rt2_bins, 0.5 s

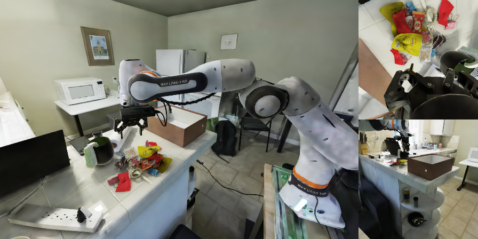R 750 287 108, 12 5 -99, 48 87 10, 85. Camera 262 676 471, 45 -79 -42, -86 -51 2

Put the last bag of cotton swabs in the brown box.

0 143 128 77 131 124 133 29
